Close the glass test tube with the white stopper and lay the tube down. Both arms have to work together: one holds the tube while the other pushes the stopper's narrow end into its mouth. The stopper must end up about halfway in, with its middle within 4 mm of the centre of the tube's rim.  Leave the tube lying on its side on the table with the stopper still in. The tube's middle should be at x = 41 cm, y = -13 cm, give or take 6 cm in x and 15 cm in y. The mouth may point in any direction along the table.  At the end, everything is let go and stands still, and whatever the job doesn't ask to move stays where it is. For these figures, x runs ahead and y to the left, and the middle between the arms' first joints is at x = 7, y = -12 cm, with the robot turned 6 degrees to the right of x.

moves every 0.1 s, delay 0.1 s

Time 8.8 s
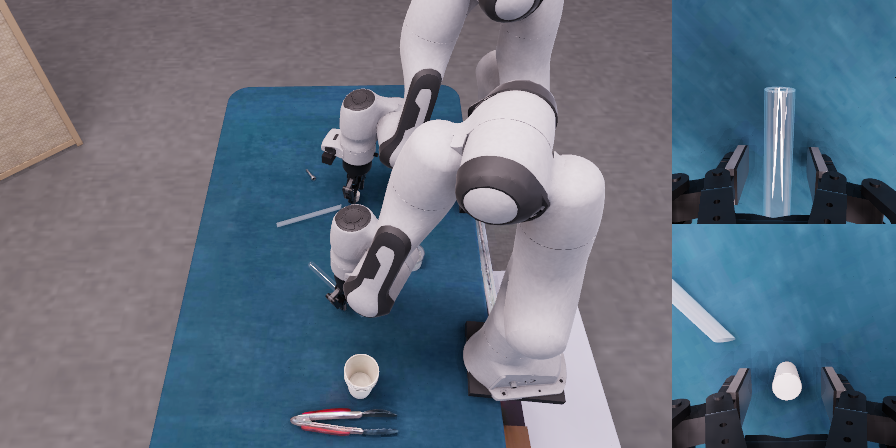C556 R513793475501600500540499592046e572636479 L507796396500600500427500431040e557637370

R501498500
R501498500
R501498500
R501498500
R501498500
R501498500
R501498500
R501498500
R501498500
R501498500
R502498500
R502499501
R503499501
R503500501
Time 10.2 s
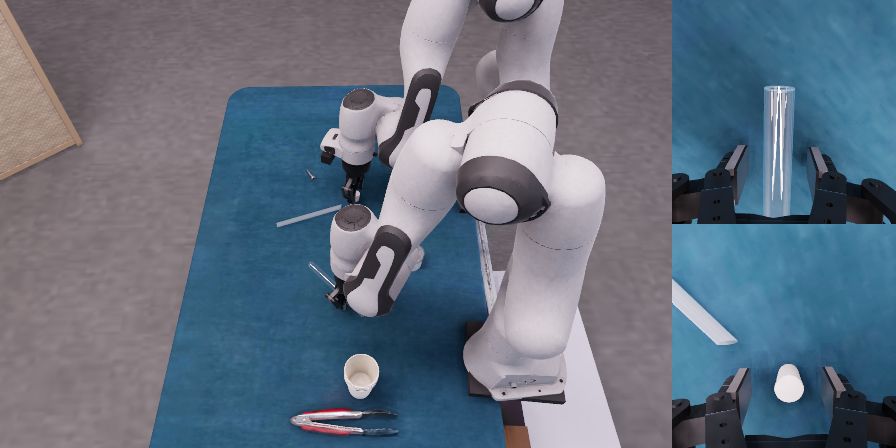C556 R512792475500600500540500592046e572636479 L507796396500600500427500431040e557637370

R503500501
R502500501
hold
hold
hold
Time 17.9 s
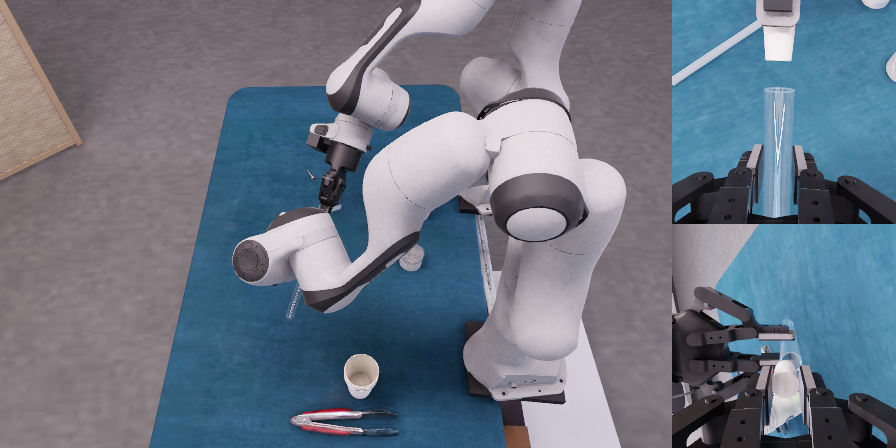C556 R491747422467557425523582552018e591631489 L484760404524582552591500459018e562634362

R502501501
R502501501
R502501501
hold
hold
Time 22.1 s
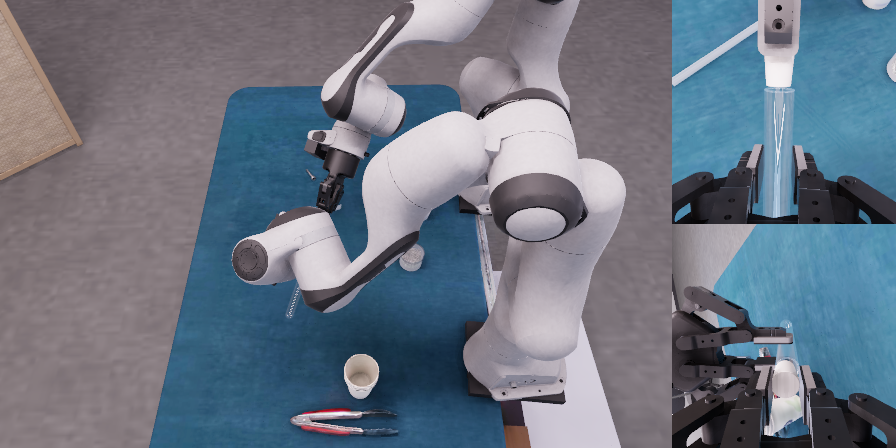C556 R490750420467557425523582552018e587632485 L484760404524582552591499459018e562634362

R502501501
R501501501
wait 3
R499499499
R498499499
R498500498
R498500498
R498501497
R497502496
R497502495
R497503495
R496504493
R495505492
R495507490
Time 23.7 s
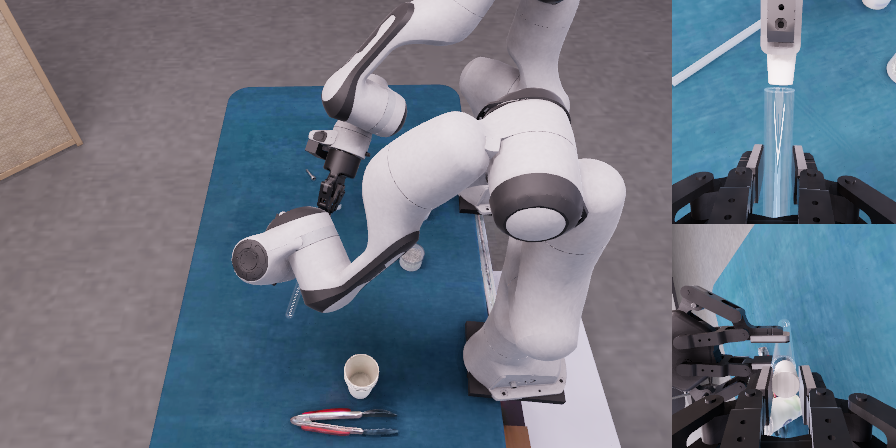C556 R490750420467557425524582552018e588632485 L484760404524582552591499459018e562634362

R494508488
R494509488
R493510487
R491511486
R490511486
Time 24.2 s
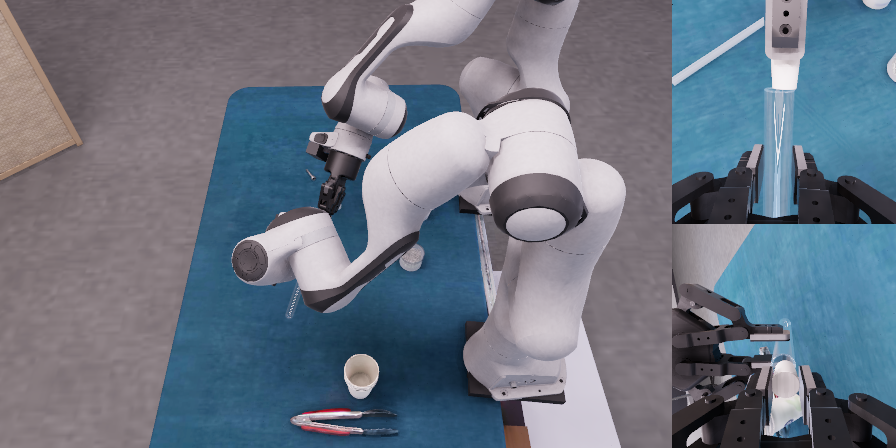C556 R491751419466556425524583551018e587632484 L483760404524582552592499460018e562634362

R491510486
R492510487 L501500502
R494510488
R494508490
R494507490
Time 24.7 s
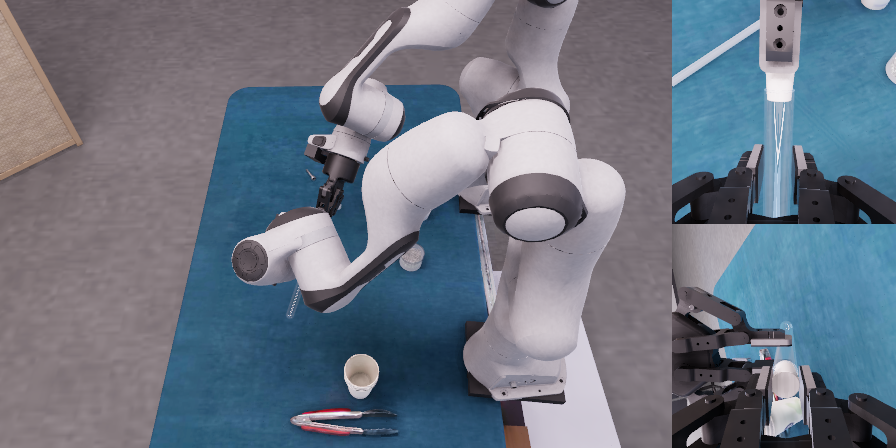C556 R489751418466557425524582551018e586632482 L484760404524582552591499459018e562634363

R495507491
R496505494
R500500500
R500500500 L502498502
L502498503
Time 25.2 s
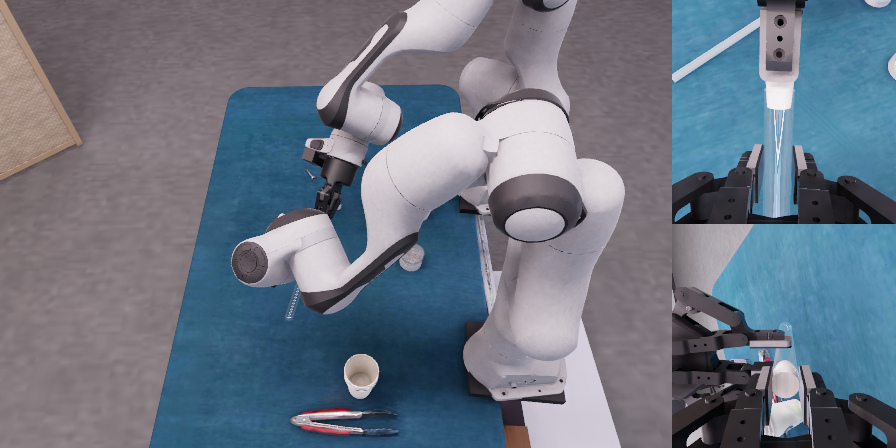C556 R488752416466557425523582552018e584632480 L483761404523582552592499460018e562634362

L502498503
R500500500500500500532 L502498503
R500500500500500500532 L502498503
R500500500500500500532 L502498503
R500500501500500500523
R504490513500500500515 L500500496
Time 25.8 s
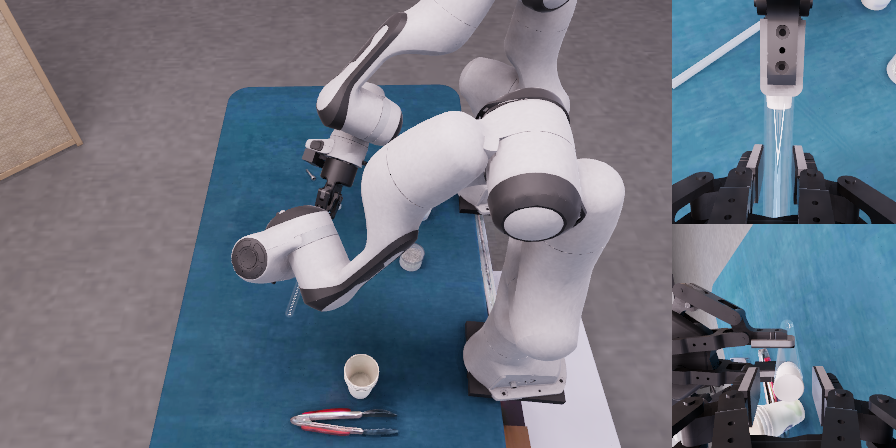C556 R489753416467557425523582552040e584632480 L484760405524582552591499459018e562634363

R509482524500501500506 L500500494
R509481526 L500500494
R512476536 L500500495
R515473542 L500500496
R516473546 L501501497
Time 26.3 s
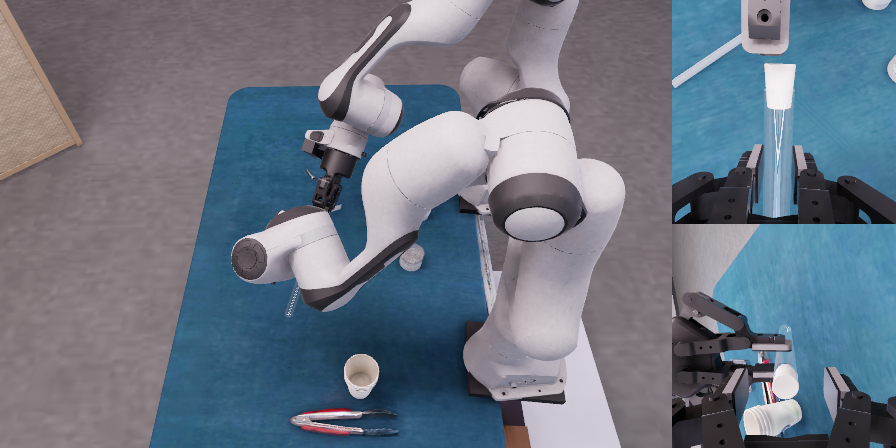C556 R488749422466557425522582553050e587632484 L483760405524582552591500459018e562634363

R510476550 L507504503497500501490
R505481551 L512508509495500502490
R503487546 L515510512493500503490
R501492540498500498500 L522515520489500505490
R500495535498499498500 L528519525486501507490
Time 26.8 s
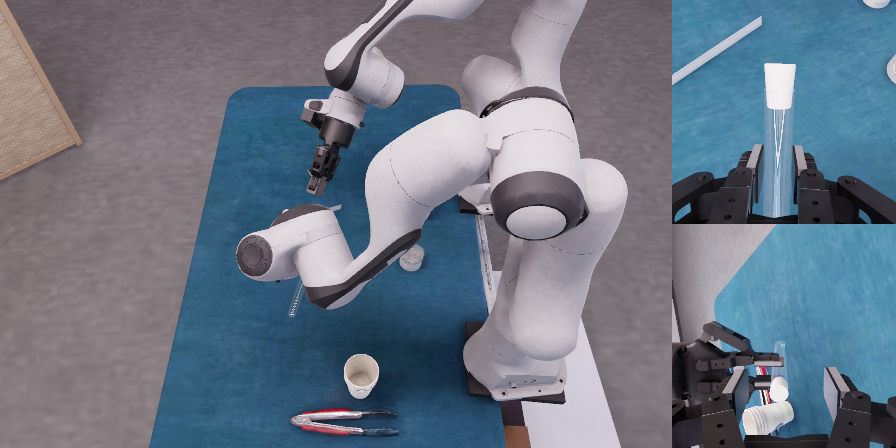C556 R487743439465557426522582553050e595632495 L485762406523583550592499460018e563634363

R498497534498499497500 L534522528484501508490
R498496527498500497500 L530518522486501507490
R495496528499500497500 L530519521486501507490
R493498528 L528519519485500508490
R491499530500500497500 L530522522483500509490
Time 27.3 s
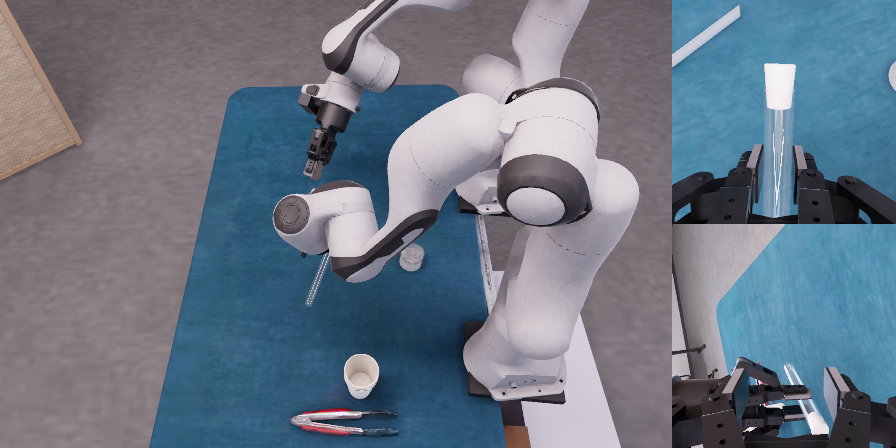C556 R484742450465556425521583552050e595632497 L496769416518591537591498459018e568633367

R493501524500500497500 L523517517487501508490
R494502523500500497500 L522521518487501508490
R495502523500499497500 L520526516486500509490
R495502523500499497500 L520530517484500509490
R497502519500499497500 L517536517484501509490
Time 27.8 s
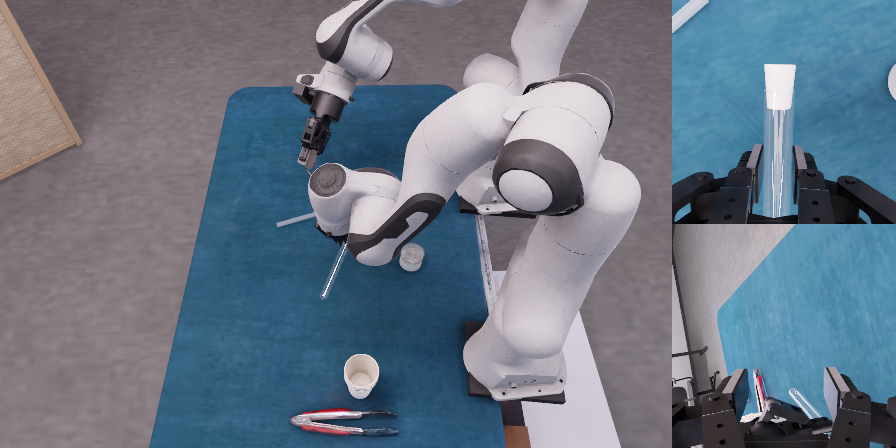C556 R481742458464555425522583551050e593632496 L505775423510597520592498460018e570633371

R500502513501499497500 L512539516486501508490
R503502507501498497500 L507538513488500507490
R504501504501498497500 L504535511491500506490
R504501504500499497500 L500526509495500504490
R504501504 L497522509498500503490
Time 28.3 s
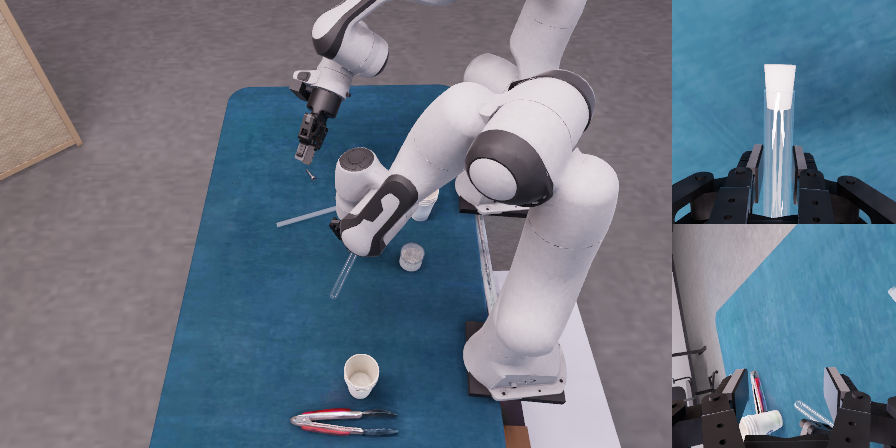C556 R480742461465556425522583552050e592632495 L511786425502600501591498460018e565635376

R504500504 L495519509
R502500503 L494518509
R501499502 L495518509
L495518510
L495518510
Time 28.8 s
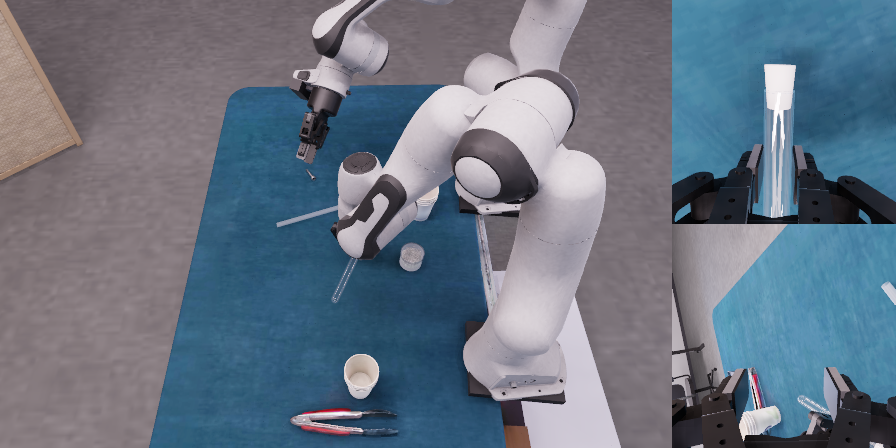C556 R480743462466557425524582552050e592632495 L511790425501600499592499461018e561637378

L495518510
L496516510
L496513510
L496510510
L496508510
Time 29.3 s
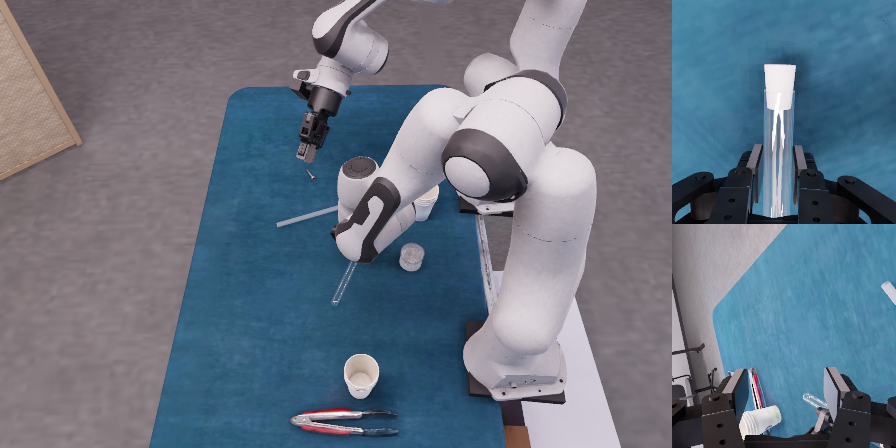C556 R480743462467557425524582552050e592632495 L511794425502600499592498461018e558639380

L495507510
L497506509
L498505506
L499503503
hold
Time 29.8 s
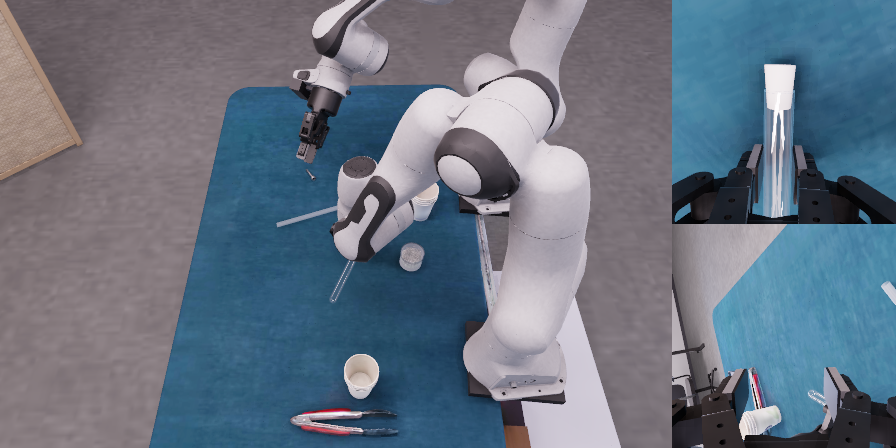C556 R480743462467557425524582552050e592632495 L510795428500600500591500460018e556640382

hold
hold
hold
L500501499500500499517
L500501499500500499517
L500501499500500499517
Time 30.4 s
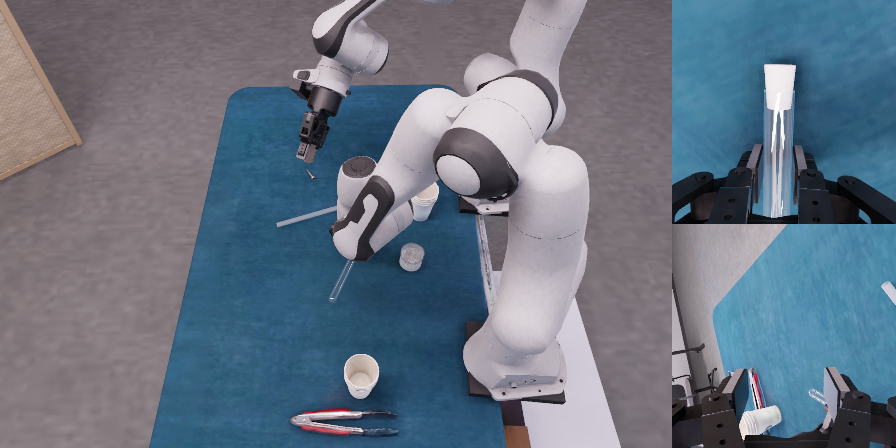C556 R480742462467557425524582552050e592632495 L510795428500600500591500460022e556640382

L500500499500500500511
hold
L499498500
L499498500
L499498499
L500498499
L500498499
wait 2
L501486499
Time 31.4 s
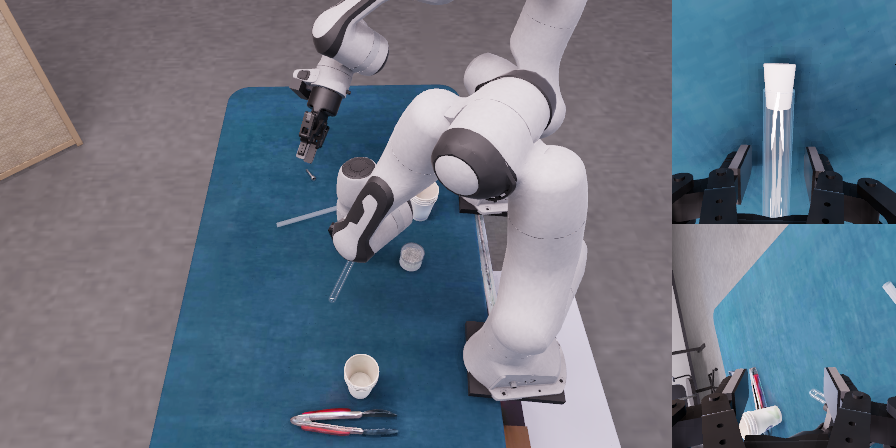C556 R480742462466557425524582552050e592632495 L510796428500600500592500460036e556640382

L501473499
L501452499
L504434498
L506437497
L508446496
L511467495
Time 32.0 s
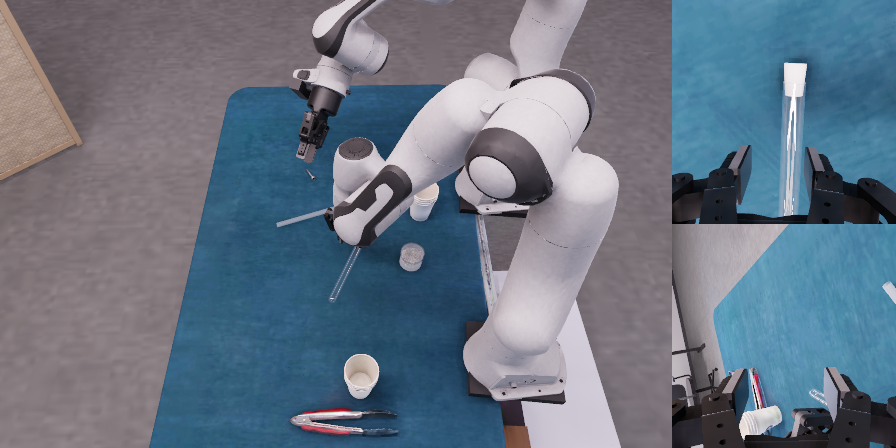C556 R480742462466557425524582552050e592632495 L507780429499600501592501460036e566635376

L513485494
L513497494499501497500
L512501495499501497500
L511501496499501497500
L508500497
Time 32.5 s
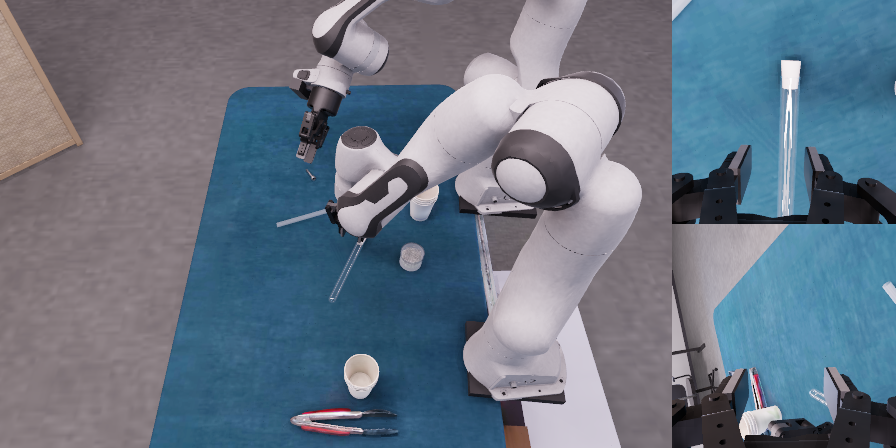C556 R480742462466557425524582552050e592632495 L509774428499600501591501460036e573633372

L505498498
L502497499
L500497500
L500498500
hold
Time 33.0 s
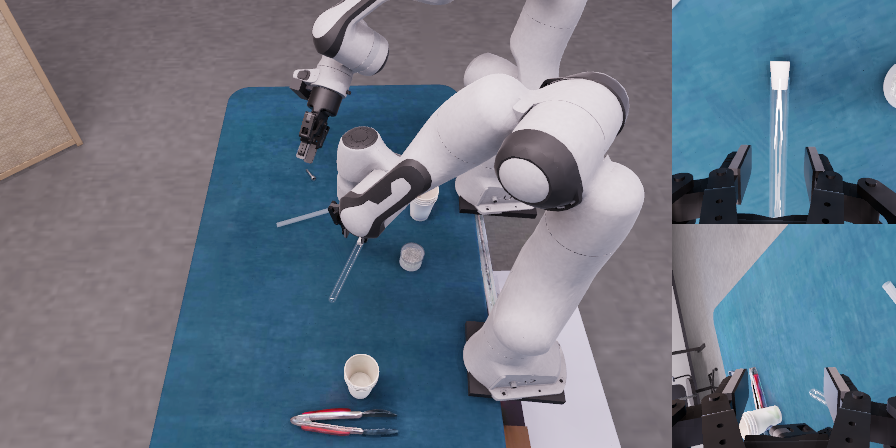C556 R480742462466557425524582552050e592632495 L510774428500600500591500459036e574632372

hold
hold
hold
hold
hold
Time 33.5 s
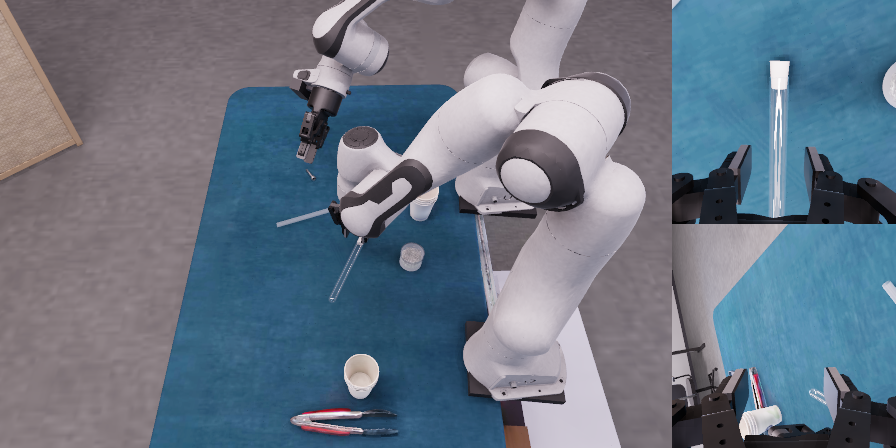C556 R480742462466557425524582552050e592632495 L510774427500600500591500459036e574632371

hold
hold
hold
hold
hold
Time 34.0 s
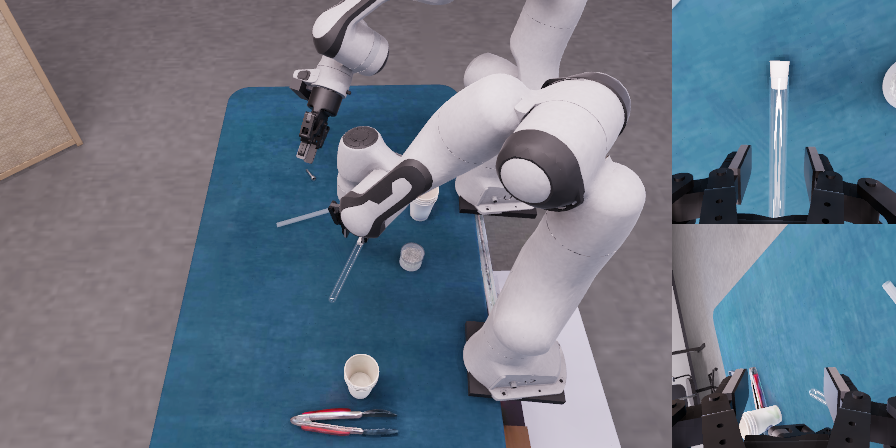C556 R480742462466557425524582552050e592632495 L510774427500600500591500459036e574632371

hold
hold
hold
hold
hold
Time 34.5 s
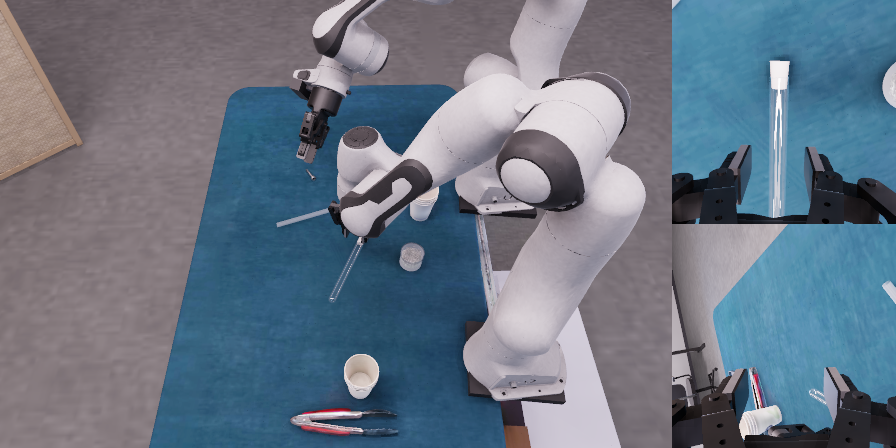C556 R480742462466557425524582552050e592632495 L510774427500600500591500459036e574632371

done
